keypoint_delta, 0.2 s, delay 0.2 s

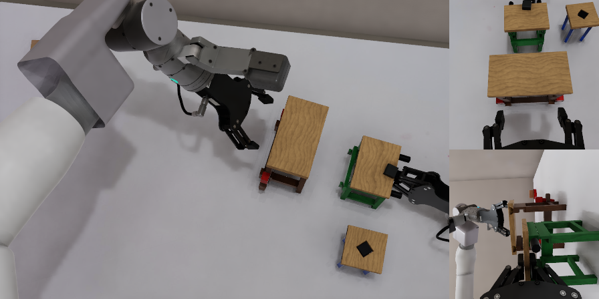R 256 899 285, -89 0 46, 0 100 0, 7. L 53 863 354, 61 77 -19, -30 1 -95, 72. Camera 993, 0 94 34, 100 0 0

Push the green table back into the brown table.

R477496508499508500499494500 L500500500499500496501500504
